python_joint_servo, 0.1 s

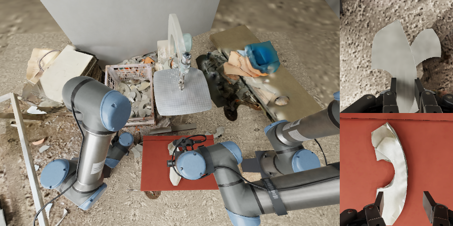R joints 13 -102 -104 -65 86 101, 27 5 430, 8 -1 -100, 1 -100 1, 55. L joints -122 -138 -154 15 100 -115, 157 353 104, 0 22 -98, 99 -14 -3, 25. Camera -2 76 1144, 38 -3 -93, -4 -100 2
right.servo_j([0.225, -1.775, -1.815, -1.142, 1.497, 1.770])
right.gripper.move(0.055)
left.servo_j([-2.124, -2.405, -2.695, 0.270, 1.751, -2.005])
left.gripper.move(0.025)

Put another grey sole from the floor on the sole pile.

right.servo_j([0.226, -1.774, -1.812, -1.142, 1.498, 1.771])
left.servo_j([-2.125, -2.363, -2.704, 0.236, 1.751, -2.007])
left.gripper.move(0.000)
